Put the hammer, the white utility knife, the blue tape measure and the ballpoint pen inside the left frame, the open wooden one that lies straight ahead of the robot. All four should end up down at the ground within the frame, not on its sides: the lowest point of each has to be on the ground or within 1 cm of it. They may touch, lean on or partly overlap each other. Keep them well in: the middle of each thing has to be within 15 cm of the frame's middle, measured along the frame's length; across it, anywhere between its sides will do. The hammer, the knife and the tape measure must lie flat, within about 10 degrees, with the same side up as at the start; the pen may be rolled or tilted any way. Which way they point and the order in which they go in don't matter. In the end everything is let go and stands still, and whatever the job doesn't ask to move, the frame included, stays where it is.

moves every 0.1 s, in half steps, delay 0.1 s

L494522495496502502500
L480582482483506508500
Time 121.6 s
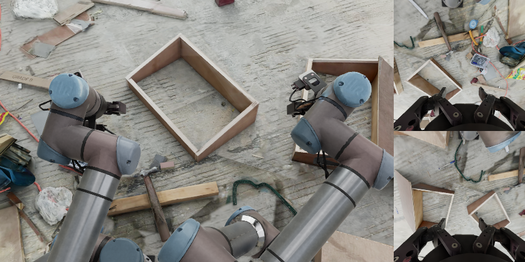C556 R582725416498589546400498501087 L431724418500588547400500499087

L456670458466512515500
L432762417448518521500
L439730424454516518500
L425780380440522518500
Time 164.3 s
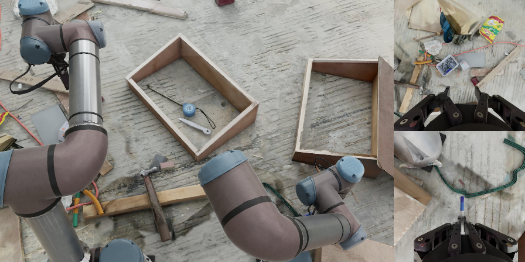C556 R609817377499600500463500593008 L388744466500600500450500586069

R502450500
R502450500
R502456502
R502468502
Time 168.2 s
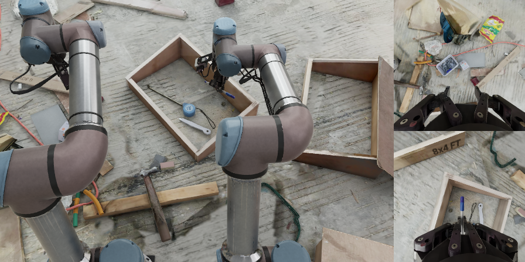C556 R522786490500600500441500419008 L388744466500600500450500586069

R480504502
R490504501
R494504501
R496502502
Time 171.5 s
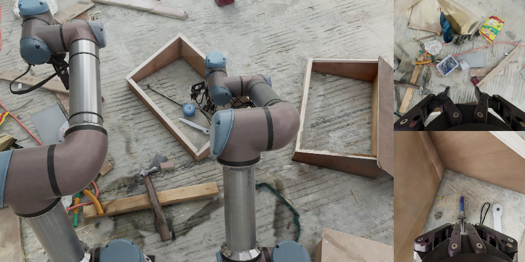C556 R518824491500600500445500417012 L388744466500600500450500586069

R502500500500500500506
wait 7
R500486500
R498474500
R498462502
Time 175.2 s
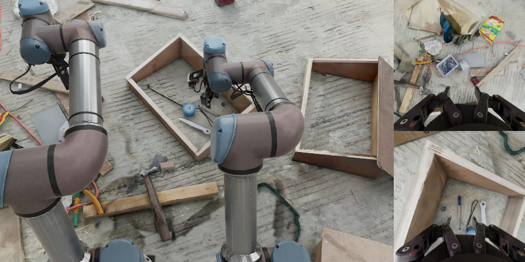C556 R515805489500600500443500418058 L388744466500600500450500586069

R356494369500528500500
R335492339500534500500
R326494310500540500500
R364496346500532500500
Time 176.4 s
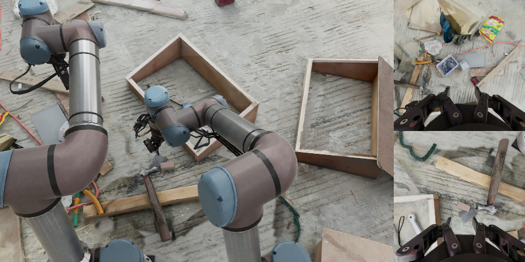C556 R468803430500600500415501447058 L388744466500600500450500586069

R442510291498534500500
R458510313498532500500
R471510346498526500500
R483508388500520500500
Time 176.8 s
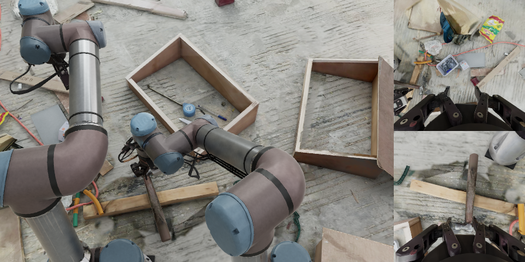C556 R461804405501600500408501460058 L388744466500600500450500586069

R491506427500512500500
R494504457500506500500
R498502478
R499502490
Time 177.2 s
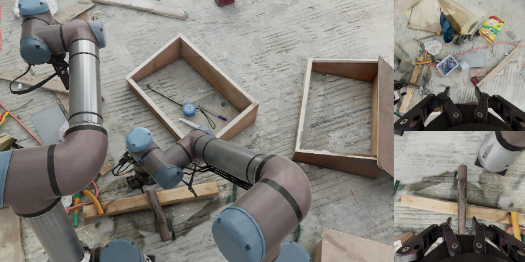C556 R459805394501600500406501466058 L388744466500600500450500586069

R500502496
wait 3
R500512498
R500524498
R500536496
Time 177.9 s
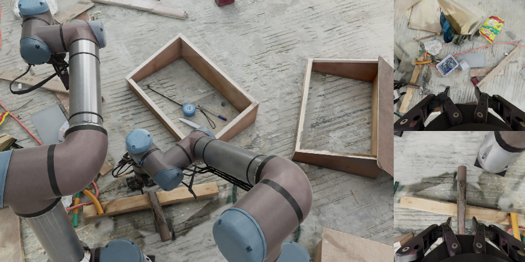C556 R459805393500600500406500466058 L388744466500600500450500586069

R502546496500502500500
R502548496
R502550496
R502548496
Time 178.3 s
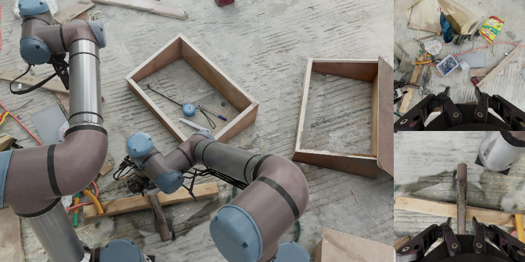C556 R459810393500600500406500467058 L388744466500600500450500586069

R502546496
R502538496
R502532496
R500526498
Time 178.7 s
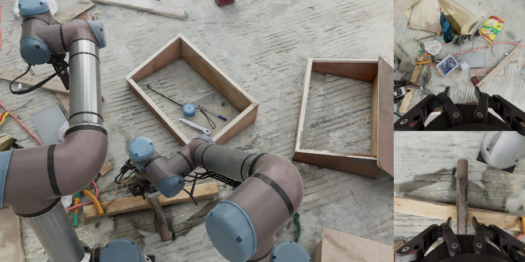C556 R459815393500600500406500467058 L388744466500600500450500586069

R500520498500500500460
R500514498500500500460
R500508500500500500460
R500506500
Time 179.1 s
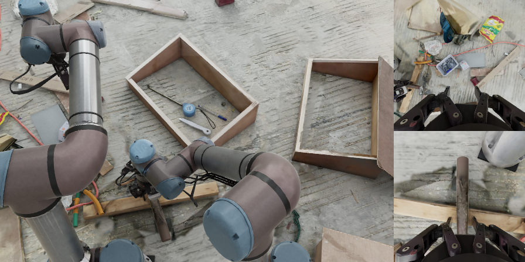C556 R459817392500600500406500467051 L388744466500600500450500586069

R500504500498500500460
R500502500498500500468
R500502500498500500468
R500502500498500500468
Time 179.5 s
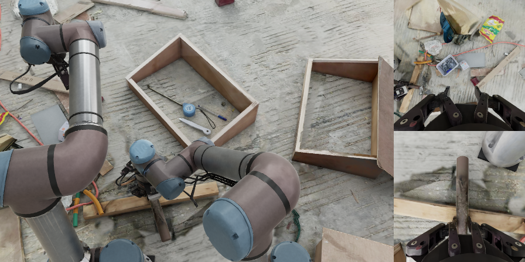C556 R459817392500600500406500467032 L388744466500600500450500586069

hold
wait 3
R500490500
R500478500
R500466500
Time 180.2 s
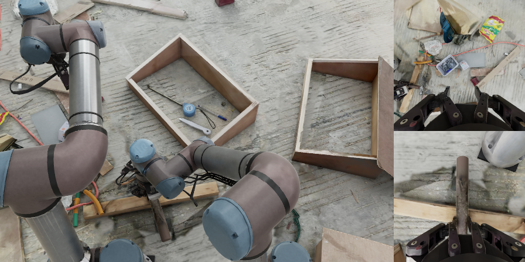C556 R459817392500600499406500467032 L388744466500600500450500586069

R500454502
R500450502
R500450502
R500460502
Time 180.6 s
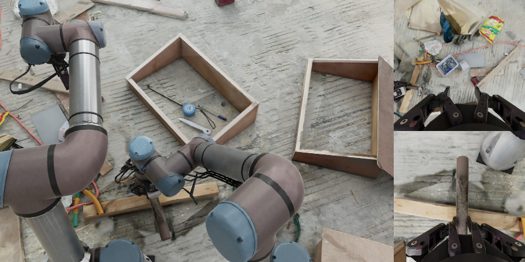C556 R460813392500600499406500467032 L388744466500600500450500586069

R500472502
R500482502
R498490502
R498494502
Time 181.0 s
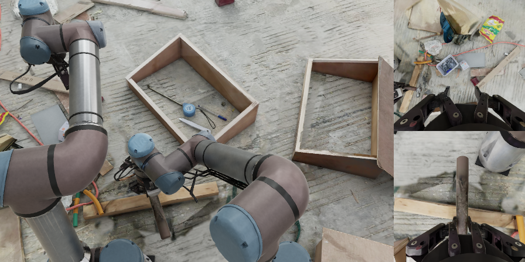C556 R460810392500600499406500467032 L388744466500600500450500586069

R498496502
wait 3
R497498508
R491494527502498500490
R484488561502494500490
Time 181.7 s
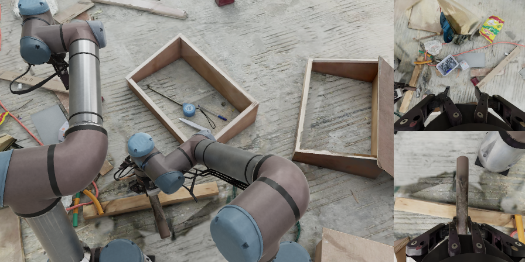C556 R459809392500600499406500467032 L388744466500600500450500586069

R476482600500488500490
R470478642500484500490
R466472684500478500490
R468470720500474500490
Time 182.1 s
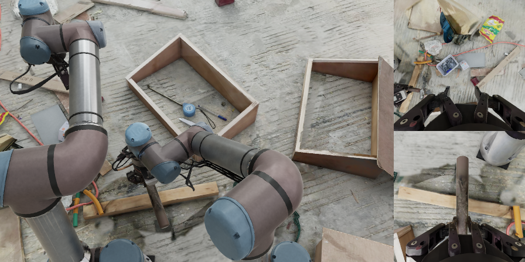C556 R456807403500600500407500463032 L388744466500600500450500586069

R475468751500470500490
R485478699500476498490
R497480717500474498490
R511482734500472498490
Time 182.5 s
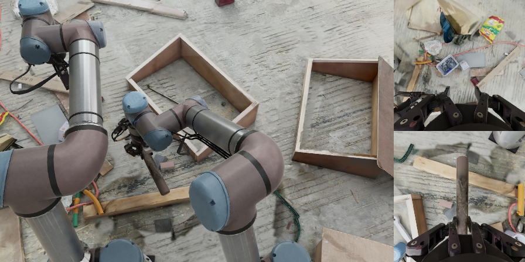C556 R453802430500600500412500453032 L388744466500600500450500586069

R526484764498468500490
R527488714498474500490
R544492725498472500490
R560496729498470500490
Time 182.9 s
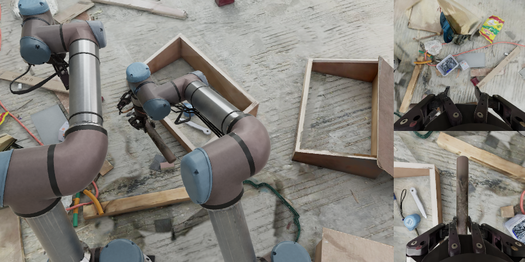C556 R454800458500600500418500443032 L388744466500600500450500586069

R581500745500466500490
R569504694500474500490
R584508693500472500490
R597512684500472500490
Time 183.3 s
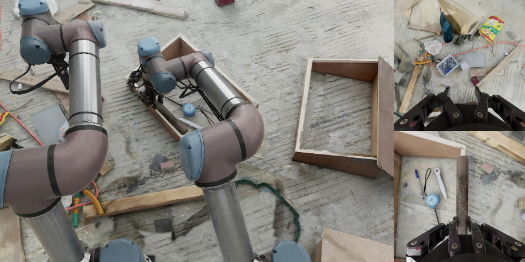C556 R461799485500600500426500433032 L388744466500600500450500586069

R610516686498472498490
R619518678498472498490
R619520660498474498490
R612520633498476500490
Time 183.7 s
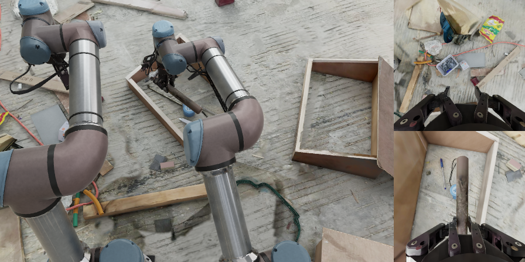C556 R473800507500600500434500425032 L388744466500600500450500586069

R596520604500480500490
R573516573500486500490
R548514545500490500490
R528510525
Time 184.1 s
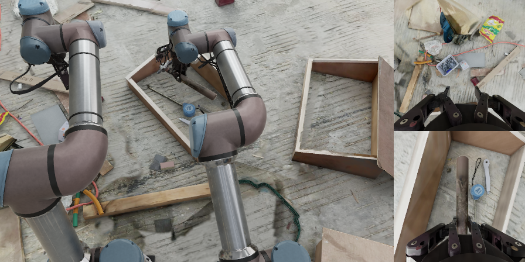C556 R485802521500600500440500420032 L388744466500600500450500586069

R515508513
R509506507
R506506503
R504506500
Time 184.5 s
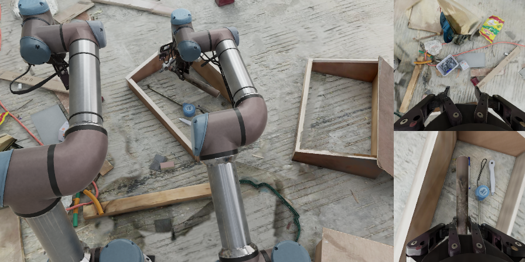C556 R487802523500600501442500419032 L388744466500600500450500586069

R504506500
R504506500
R504506500
R502506500
R502506500
R502506500
R502506500
R502504500
R502504500
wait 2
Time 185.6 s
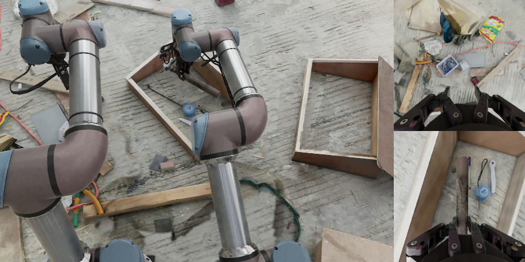C556 R487803523500600500442500418032 L388744466500600500450500586069

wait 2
R500512500
R500524500
R500536500
R500544500
R498548500
R498550500
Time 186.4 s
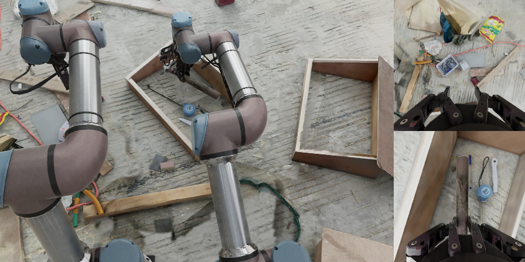C556 R487806523500600500442500418032 L388744466500600500450500586069

R498540500
R498540498
R498542498
R498544498
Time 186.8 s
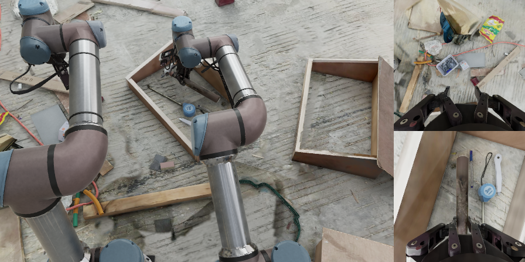C556 R487811523500600500442500418032 L388744466500600500450500586069

R498548500
R498550500
R498550500
R498540500
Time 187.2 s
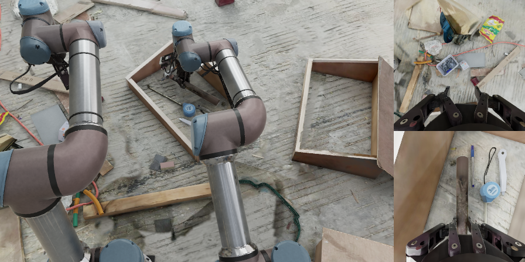C556 R487817523500600500442500418032 L388744466500600500450500586069

R498534500
R498528498
R498520498500500500515
R498512498500500500515
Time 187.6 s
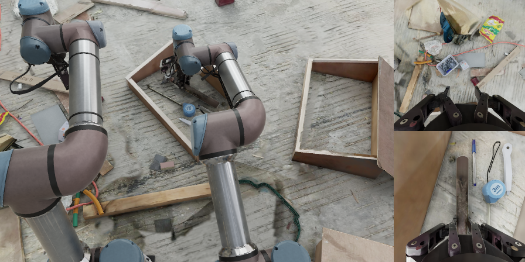C556 R487821523500600500442500418032 L388744466500600500450500586069

R498508498500500500515
R498504500500500500515
R498504500500500500512
R498502498
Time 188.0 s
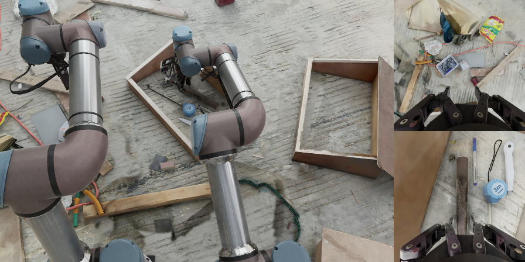C556 R487822523500600500442500418047 L388744466500600500450500586069

R498502498
hold
hold
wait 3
R498486500
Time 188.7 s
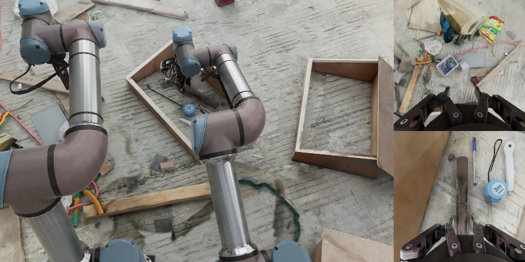C556 R487822523500600500442500418047 L388744466500600500450500586069

R498474500
R498462502
R500454502
R500450502
R500448502
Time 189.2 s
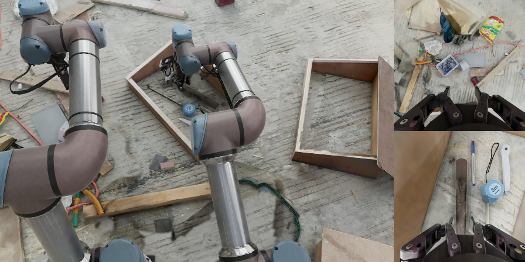C556 R487819523500600500442500418047 L388744466500600500450500586069

R500446502
R500452502
R500464500
R500476500
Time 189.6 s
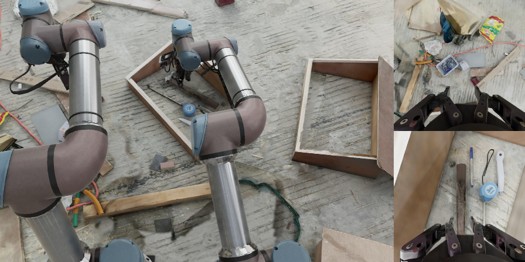C556 R487813523500600500442500418047 L388744466500600500450500586069

R500486500
R500490502
R500494502
R500496502
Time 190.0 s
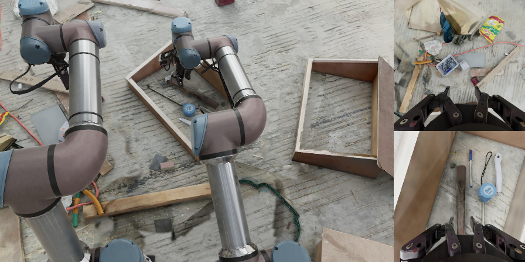C556 R487812523500600500442500418047 L388744466500600500450500586069

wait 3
R513470495500502500500
R542402478500504500500
R581314454500508500500
R614242423498512500500
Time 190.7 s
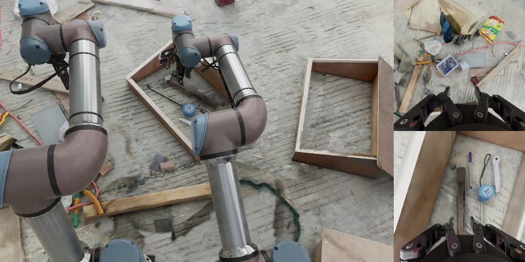C556 R488807522500600500442500419047 L388744466500600500450500586069

R599280429498510500500
R601276413500510500500
R584320422500508500500
R560372440
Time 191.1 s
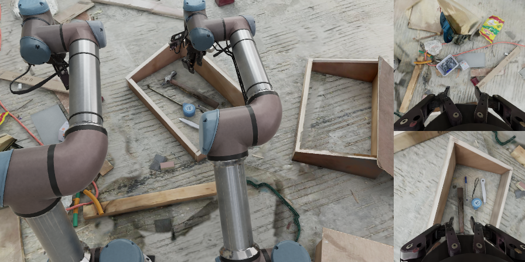C556 R500779514500600500438500421047 L388744466500600500450500586069

R540418460
R522458478
R513480489
R507492495
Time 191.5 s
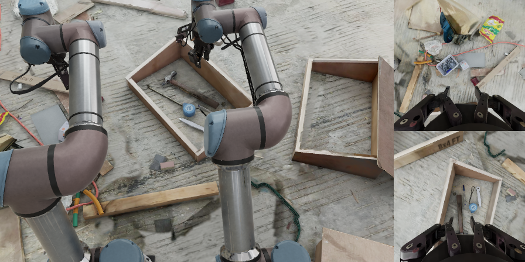C556 R506767508500600500437500423047 L388744466500600500450500586069

R504496496
R504500498
hold
hold
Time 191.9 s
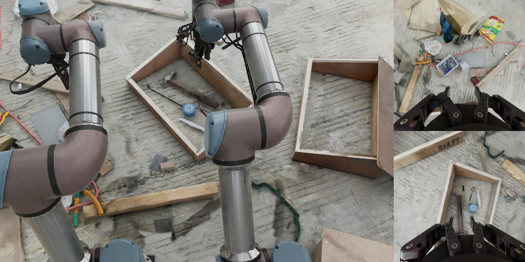C556 R506766508500600500436500423047 L388744466500600500450500586069

hold
hold
hold
hold
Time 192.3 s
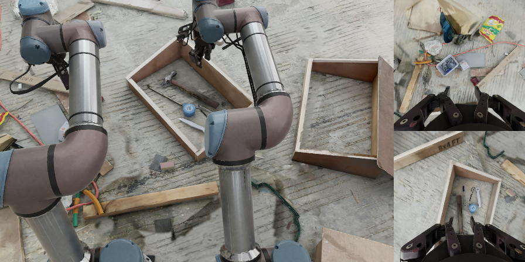C556 R507766508500600500437500423047 L388744466500600500450500586069

hold
hold
hold
hold
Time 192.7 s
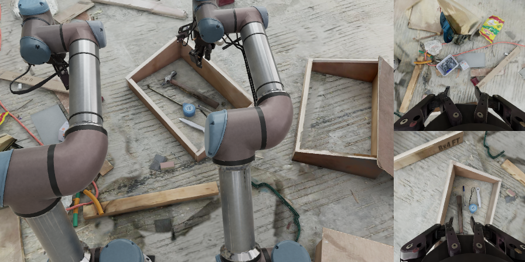C556 R507766508500600500437500423047 L388744466500600500450500586069

hold
hold
hold
hold
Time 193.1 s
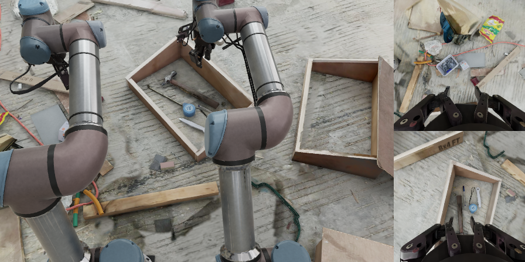C556 R507766508500600500437500423047 L388744466500600500450500586069

done
